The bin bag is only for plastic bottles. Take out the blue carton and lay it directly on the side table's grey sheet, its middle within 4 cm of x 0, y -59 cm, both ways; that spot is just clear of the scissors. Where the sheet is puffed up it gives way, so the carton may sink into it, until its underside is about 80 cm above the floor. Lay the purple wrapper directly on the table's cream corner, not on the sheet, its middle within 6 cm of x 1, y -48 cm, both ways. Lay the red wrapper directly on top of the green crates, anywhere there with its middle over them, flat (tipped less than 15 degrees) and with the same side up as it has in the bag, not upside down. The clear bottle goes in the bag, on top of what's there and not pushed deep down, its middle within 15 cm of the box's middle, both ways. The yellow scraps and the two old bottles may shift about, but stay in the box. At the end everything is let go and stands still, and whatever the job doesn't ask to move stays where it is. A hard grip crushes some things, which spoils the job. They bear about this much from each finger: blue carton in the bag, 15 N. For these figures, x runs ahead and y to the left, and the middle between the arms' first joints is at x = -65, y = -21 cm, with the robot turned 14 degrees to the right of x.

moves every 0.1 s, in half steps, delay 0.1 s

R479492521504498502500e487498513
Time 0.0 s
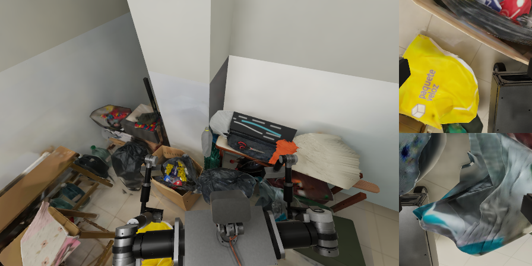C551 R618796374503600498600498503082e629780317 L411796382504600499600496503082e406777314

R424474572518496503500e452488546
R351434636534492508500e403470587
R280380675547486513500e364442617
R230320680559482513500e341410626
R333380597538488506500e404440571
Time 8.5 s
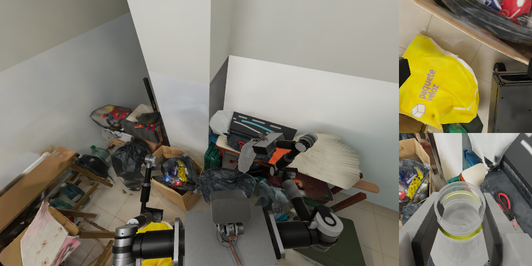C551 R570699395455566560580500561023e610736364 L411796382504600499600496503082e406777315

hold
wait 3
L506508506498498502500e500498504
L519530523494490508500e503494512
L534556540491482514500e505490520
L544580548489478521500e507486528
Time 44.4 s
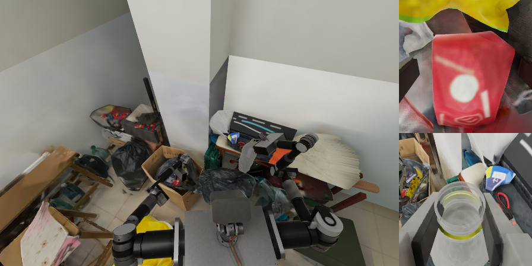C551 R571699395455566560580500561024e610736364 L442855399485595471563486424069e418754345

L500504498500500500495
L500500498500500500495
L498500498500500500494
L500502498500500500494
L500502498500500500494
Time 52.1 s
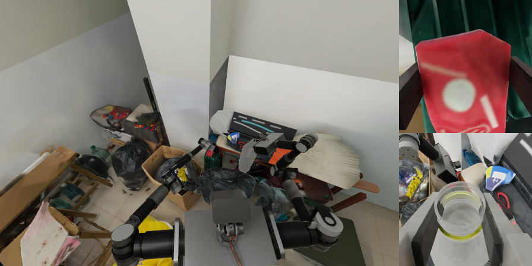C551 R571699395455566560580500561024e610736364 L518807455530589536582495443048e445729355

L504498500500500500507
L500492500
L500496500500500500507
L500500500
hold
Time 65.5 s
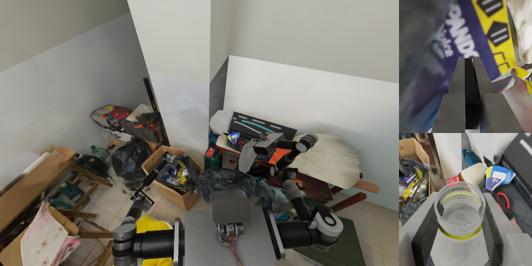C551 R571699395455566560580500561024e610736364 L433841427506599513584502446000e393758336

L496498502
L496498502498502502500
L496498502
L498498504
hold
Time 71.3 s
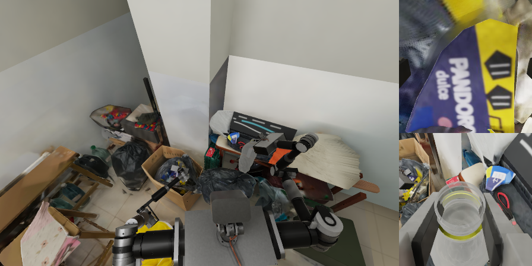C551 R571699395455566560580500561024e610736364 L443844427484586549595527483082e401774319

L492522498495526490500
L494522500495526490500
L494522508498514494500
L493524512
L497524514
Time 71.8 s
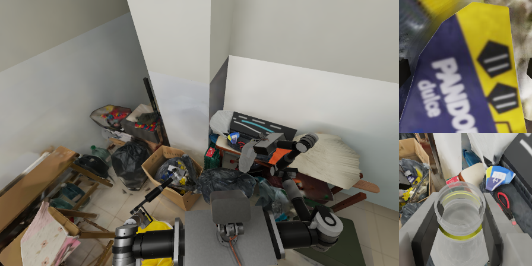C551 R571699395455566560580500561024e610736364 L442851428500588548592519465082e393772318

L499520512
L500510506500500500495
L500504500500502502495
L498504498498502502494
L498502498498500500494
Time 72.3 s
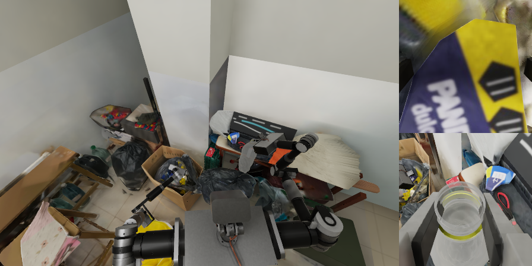C551 R571699395455566560580500561024e610736364 L444852431501587549592519465075e395772320

L498502498500500500494
L500502498500500500494
L500502500500500500494
L500500500500500500494
L500498500500500500494
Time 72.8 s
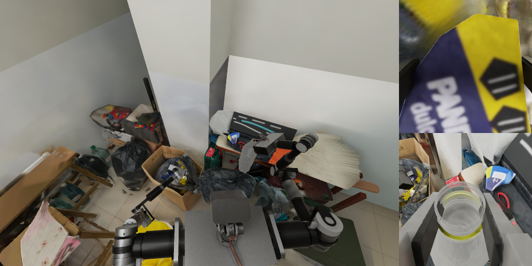C551 R571699395455566560580500561024e610736364 L443852430500588548592519465065e395772320

L500500500500500500494
L502500500500500500494
L500500502500500500495
L500500502500500500495
L500488496500500500507
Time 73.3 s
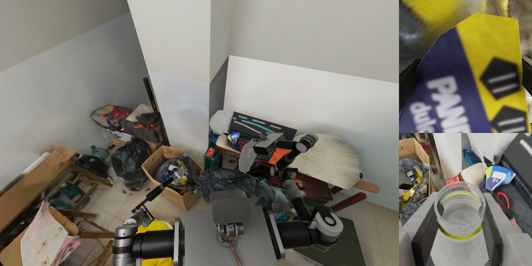C551 R571699395455566560580500561024e610736364 L443853430500588548592519465063e394772320

L499478490
L499474490
L499474488
L499474490
L499474490
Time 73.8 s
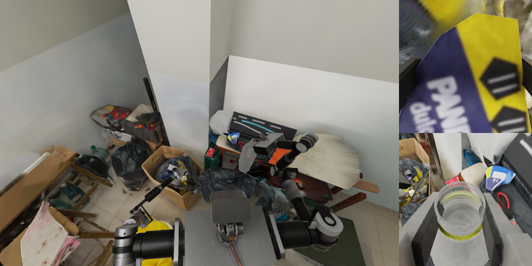C551 R571699395455566560580500561024e610736364 L442847427500588548592519465063e392772318

L499474490
L501474488
L500484494
L500494498
hold
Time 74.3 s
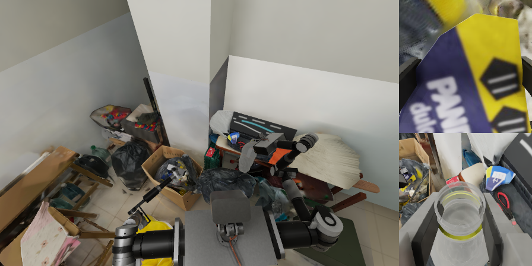C551 R571699395455566560580500561024e610736364 L442842425500588548592519465063e389772318

hold
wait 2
L506474508e503496510
L521410525500504500500e508482532
L536338538500510498500e515466557
L544300534500514496500e518456567
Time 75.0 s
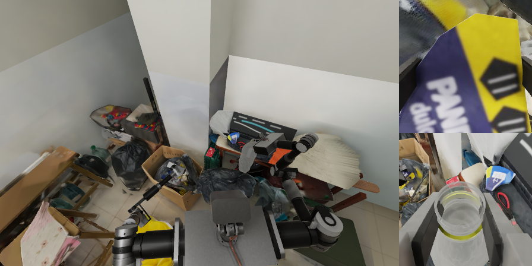C551 R571699395455566560580500561024e610736364 L445825428501589546590519461063e390769322

L541312520500516498500e519454563
L530372510500512498500e514466545
L514444505e507486518
L502488502
hold
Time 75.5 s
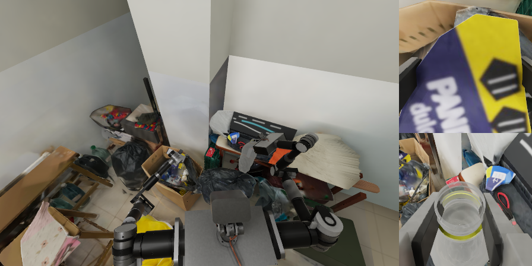C551 R571699395455566560580500561024e610736364 L451798431506589546587517454063e394761333

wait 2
L506500502500504500500e504498504
L524500509498510500500e511492513
L549496519498518500500e525484525
L575490528498528498500e536476536
L596486533498536496500e548468545
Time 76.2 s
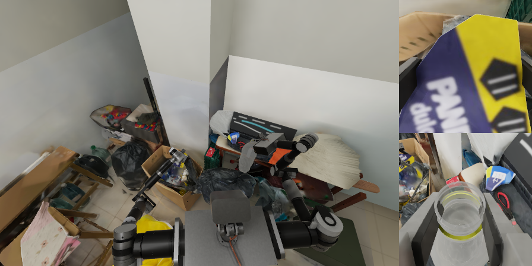C551 R571699395455566560580500561024e610736364 L461798434513590543580516442063e399758337

L612478536500540496500e555460551
L624468537500546496500e563450555
L634460535502548494500e571440556
L642450534506548492500e573434554
L643442528508550492500e575428550
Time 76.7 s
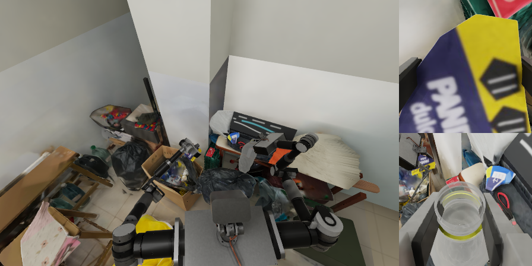C551 R571699395455566560580500561024e610736364 L494791443534588534549514414063e414745349

L641434523510548493500e578422544
L635430519512544493500e576420538
L625430515514540493500e573420530
L614432510516536493500e567424524
L600434505516532495500e561430515
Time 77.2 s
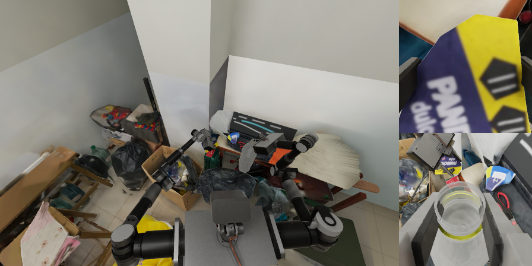C551 R571699395455566560580500561024e610736364 L526776447551582527516522404062e431728358

L584442502514526497507e556438511
L568450502512520497500e544448506
L548464503508514496507e532462504
L526478501504508498500e518478501
L510490501e506492500
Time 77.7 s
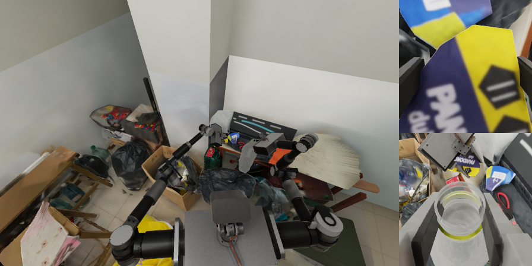C551 R571699395455566560580500561024e610736364 L543764448558578524497532405060e443715361

hold
hold
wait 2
L504510504504502494500
L510520509507504488500
L508528508505504486500
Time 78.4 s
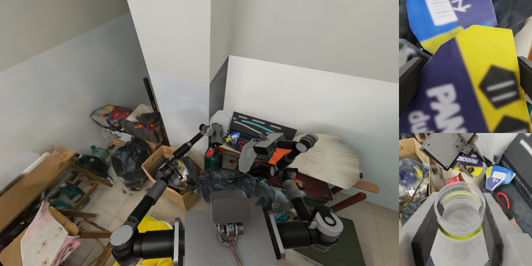C551 R571699395455566560580500561024e610736364 L546763448561575525496535406060e444715360

L508526506503504486500
L508526508503504486500
L508526508505504486500
L506526506502502492500
L504526506e506490502
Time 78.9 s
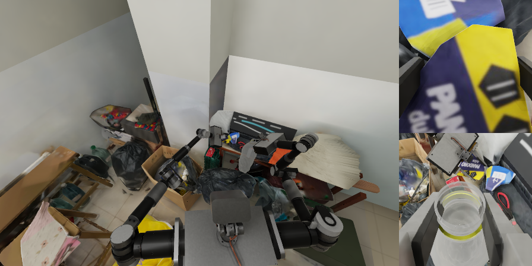C551 R571699395455566560580500561024e610736364 L548770451572565526498539408060e443722359

L504516504e504484504
L498510502500498502522
L498506500500500502522
L500500500500500500508
L500500500500500500500
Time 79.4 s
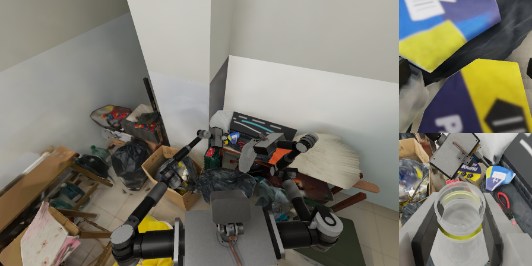C551 R571699395455566560580500561024e610736364 L549772450572565524496539408081e443721359

hold
hold
hold
hold
L494490498
L488480495
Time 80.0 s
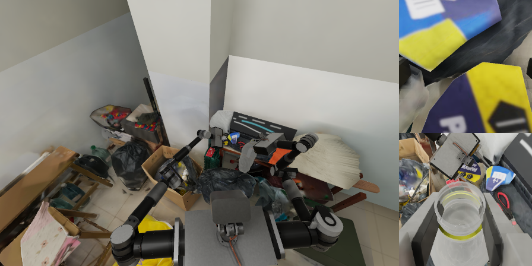C551 R571699395455566560580500561024e610736364 L549771450571565524496539408081e442721359

L484478495
L486476495
L486476493
L488476493
L488476493
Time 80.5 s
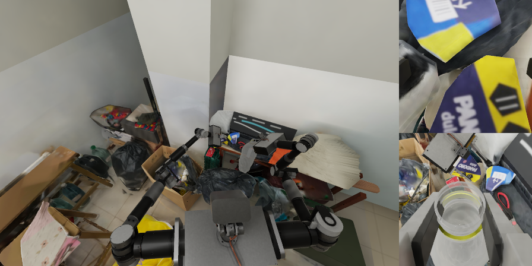C551 R571699395455566560580500561024e610736364 L545765449571565525497539408081e436722360

L490480493
L494490498
hold
hold
hold
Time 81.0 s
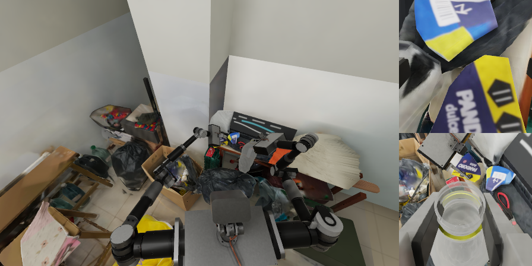C551 R571699395455566560580500561024e610736364 L543762449571565525497539408081e432724360

L484508495500502504500e492510498
L443526487499504514500e472532493
L389546480501504526500e449556483
L343556482500500532500e435572475
L321554485500494534500e432574468
L332542489502492532500e442562469
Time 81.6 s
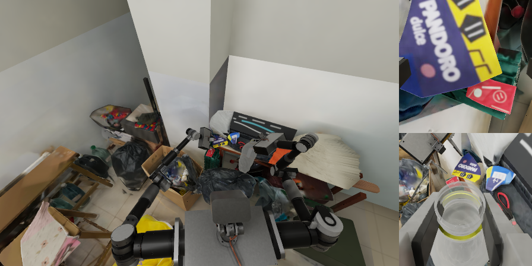C551 R571699395455566560580500561024e610736364 L512773444553581525486537408081e423734356

L386526492501494520500e463540478
L456510496500496506500e484516491
L492502500
hold
hold
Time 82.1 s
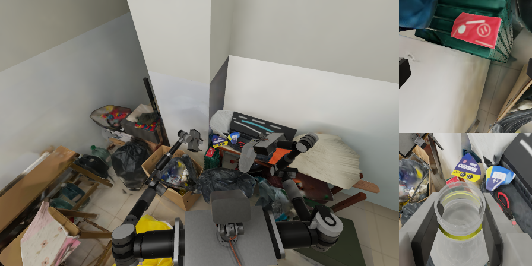C551 R571699395455566560580500561024e610736364 L497776443545585527486536408081e415743352

hold
L482506497500498504500e496506496
L428526492501494514500e481526483
L361548485501488526500e462552464
L299562471498480536500e447568447
L256562453498472542500e437576433
L233552430496464544500e432578420
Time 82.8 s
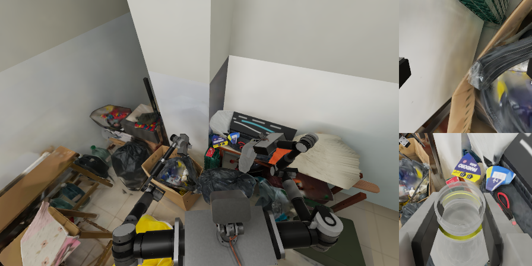C551 R571699395455566560580500561024e610736364 L463786438521593530488533406081e408752344

L236536410494462544500e436570417
L267520402494462540500e444556423
L321506408494468532500e455540436
L393500438497480518500e472524458
L459500476500492506500e489510483
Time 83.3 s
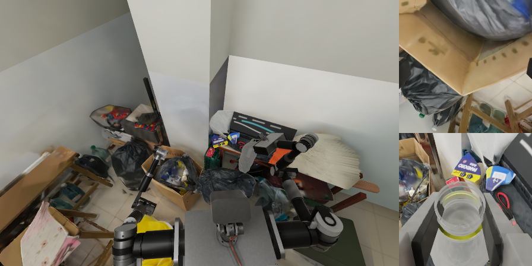C551 R571699395455566560580500561024e610736364 L404791417478594526508528404081e394766327

L494502496
hold
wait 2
R498502500498502500500e498500500
R492506504496504502500e496504498
R483510509494508506500e494508496
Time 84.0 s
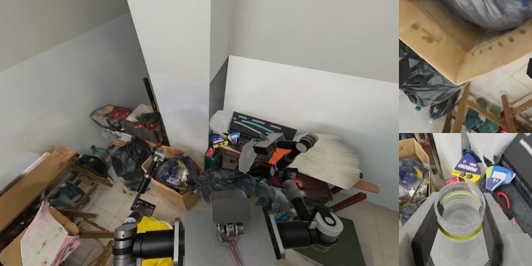C551 R570699395455566560580501559024e610737364 L402791415476594525509528404081e393767325

R477518513487512509500e490512493
R471524516483514511500e488516491
R465530520481518513500e485520489
R459538522479522515500e483522487
R453544524477526517500e481524485
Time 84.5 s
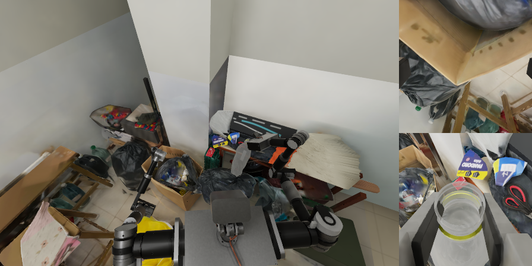C551 R564705400456569557587516547024e607740362 L402791415476594525509528404081e393767325

R449550523475528517500e479526483
R445556523473530517500e475526481
R441562525473534517500e475528479
R437570523473536517500e475530477
R435576519473538517500e475532475
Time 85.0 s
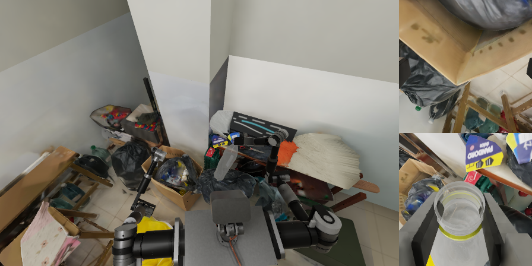C551 R548720408460576552591541509024e601748357 L402791415476594525509528404081e393767325

R435580517473538517500e473530473
R435584515475538515500e474530471
R435588511477540513500e474530471
R436588507477542513500e474528469
R438590503479540513500e474528469
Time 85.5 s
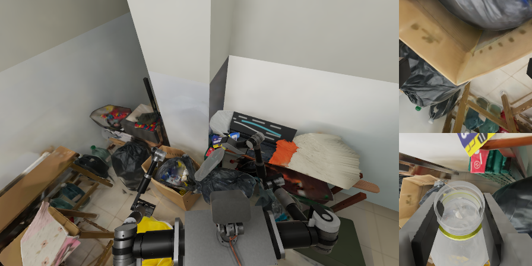C551 R531742413468582548578552465024e595756349 L402791415476594525509528404081e393767325

R440590499483538511500e476528467
R442590495485538509500e476526469
R444586491487536509500e478524469
R449582487487534509500e478522469
R453578485489532509500e480520471
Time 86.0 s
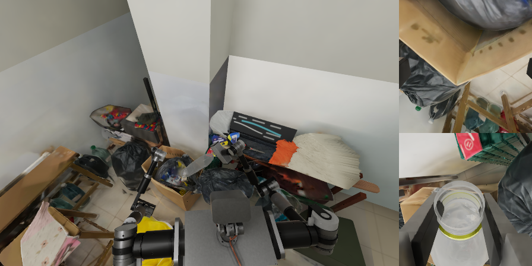C551 R517764412476585547554552434024e589762341 L402791415476594525509528404081e393767325

R457572486494530508500e481518473
R461566486496526506500e483516475
R465558484496524506500e485514477
R471550484496520506500e487512479
R475542487498516506500e489510481
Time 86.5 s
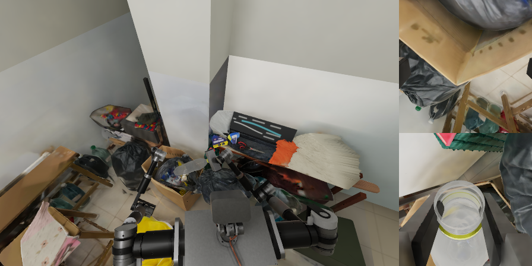C551 R508779410481585548534552422024e585766336 L402791415476594525509528404081e393767325

R481534489498514504500e491508485
R486524491498510502500e493504490
R492512494e496502494
R496506498e500502498
R498502500
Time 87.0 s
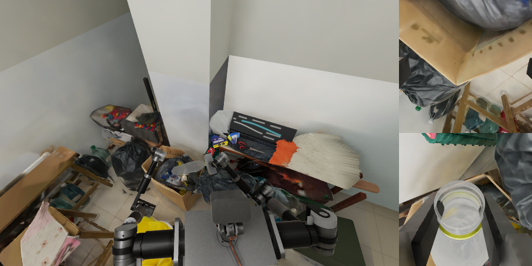C551 R504786408483586549526552418024e583767333 L402791415476594525509528404081e393767325

hold
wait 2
R496512500
R492522502
R492526502
R492526502e515498511
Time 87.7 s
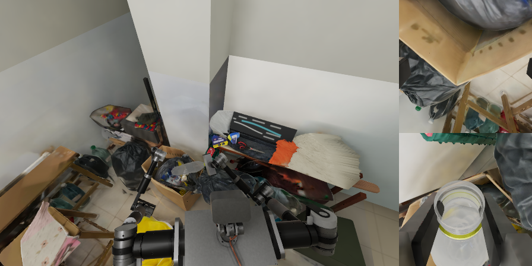C551 R502789408483586549525552418024e583768332 L402791415476594525509528404081e393767325

R490528499e517498515
R494526504
R492528504
R490528501
R494518500e511498511
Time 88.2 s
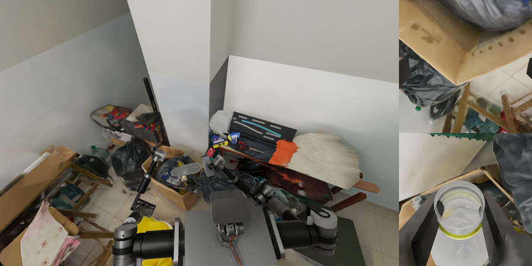C551 R500795408483586549526552418024e584768333 L402791415476594525509528404081e393767325

R496518500e513496515
R494522506
R492528504
R492528500
R492526500
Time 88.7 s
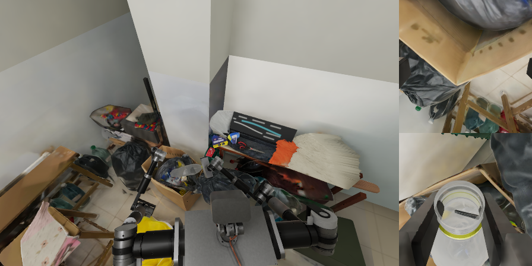C551 R498802409483586549525552418024e585768334 L402791415476594525509528404081e393767325

R490528501e505496510
R490528501e507494512
R494524504
R496516502
R498506500500500500523
